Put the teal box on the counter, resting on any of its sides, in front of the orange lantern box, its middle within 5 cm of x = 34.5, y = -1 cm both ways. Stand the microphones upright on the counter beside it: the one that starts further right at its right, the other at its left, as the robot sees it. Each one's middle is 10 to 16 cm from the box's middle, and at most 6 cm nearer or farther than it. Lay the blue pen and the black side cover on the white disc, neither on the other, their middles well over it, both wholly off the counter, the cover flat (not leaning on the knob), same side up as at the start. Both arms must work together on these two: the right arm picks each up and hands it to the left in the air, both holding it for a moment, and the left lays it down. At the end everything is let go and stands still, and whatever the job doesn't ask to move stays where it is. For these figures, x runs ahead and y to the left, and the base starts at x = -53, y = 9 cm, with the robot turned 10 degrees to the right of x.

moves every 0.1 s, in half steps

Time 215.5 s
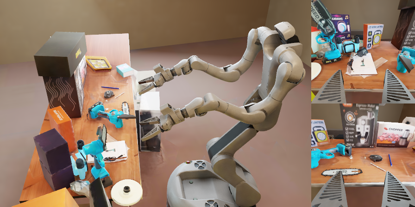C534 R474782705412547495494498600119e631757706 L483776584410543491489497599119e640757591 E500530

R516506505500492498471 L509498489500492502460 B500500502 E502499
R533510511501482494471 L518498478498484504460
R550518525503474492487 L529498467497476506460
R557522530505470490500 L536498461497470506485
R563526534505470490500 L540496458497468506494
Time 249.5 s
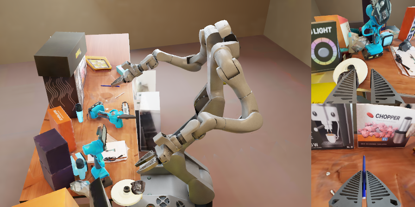C534 R425795736418557500497496600008e573762745 L481785527418553479479507598040e631742567 E500530

R513476443512468511492 L481480569486530503500
R513478443512466511492 L481480569488528503500
R513476441510466510492 L481480569488528503500
R511476442510466510492 L481478569488530505500
R513478439512466511492 L481478571486530505500
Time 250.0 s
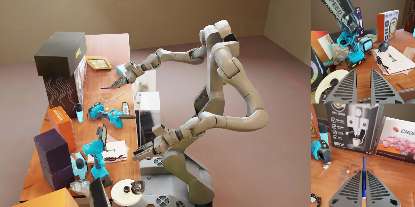C534 R428789722416551480469486594008e578757758 L476780544413548494504518598040e634735562 E500530

R513476439511466513492 L483482569486528503500
R513476439509466512492 L481482569488528503500
R513476439510466510492 L479478571488530505500
R511478440510468510492 L481480569488530505500
R509474440510468510492 L483482567488528503500
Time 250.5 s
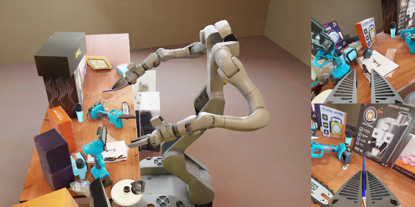C534 R431785706421546460445475580008e578751768 L471775561411545511527529592040e631729556 E500530

R509472440509466512492 L481482567488528503500
R507472440509466512492 L479480569488528503500
R507472442509468512492 L479480567488528505500
R507468442509468512492 L477476567486530505500
R507468440509466512492 L477476567486530505500
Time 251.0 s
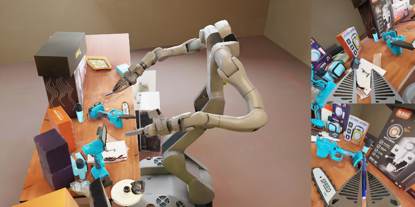C534 R434780693430543443429465561008e574746772 L467772577415545527545538581040e626725551 E500530

R507468440509466512492 L477474567488528505500e459492478
R505466442509468512492 L477474567488528507500e457494480
R505464440509468512492 L475472565488528507500
R505464440507466512492 L475472565488530505500
R503462440507466512492 L475472565488530505500
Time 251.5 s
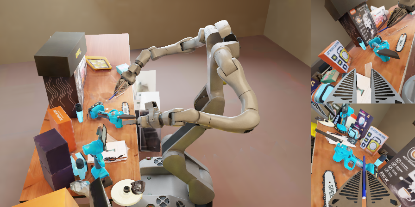C534 R438775677447544427417453531008e563744771 L462767596423545545563548561040e613721545 E500530

R503462440507468512492 L475472565486528507500
R503462438507468514492 L475470565486528507500
R505462436507466514492 L475470565488528507500
R505462436507466512492 L473468563488528507500
R505460436507466512492 L473466565488528507500
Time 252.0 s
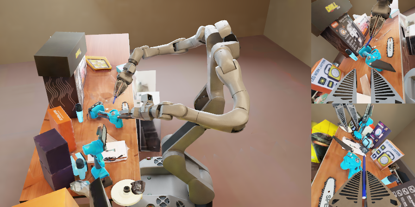C534 R441771662466547418417445503008e549742764 L458764613434548558574556538040e597716540 E500530

R505460436507466514492 L471462563488528509500
R505460436507468514492 L469460561488528509500e424484498
R500470458504480508492 L474464533492516508500e454498502
R502476460502488506492 L465470524496508508500
R508486458502490504492 L470496533498506504500
